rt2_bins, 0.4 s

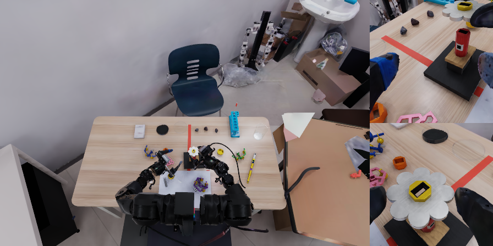R 365 -16 134, 64 69 -33, 72 -69 -3, 63. L 339 81 127, 65 -75 -15, -76 -64 -11, 79. Camera -139 9 1249, 53 2 -85, 1 -100 -2

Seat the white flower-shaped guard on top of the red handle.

0 129 127 117 126 125 129 192 128 128 128 128 128 128 30
